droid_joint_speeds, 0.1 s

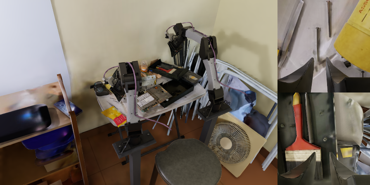R joints -3 125 121 -56 -10 -15, 512 -295 151, 51 15 -85, 26 -96 -1, 21. L joints -15 100 61 -34 -22 -51, 342 240 30, 36 29 -89, 64 -77 0, 18. Camera -639 590 930, 69 -35 -63, -45 -89 0

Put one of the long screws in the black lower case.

[0.00, 0.00, 0.00, 0.00, 0.00, 0.00, 0.76, -0.01, 0.04, -0.08, 0.13, -0.02, 0.00, 0.79]
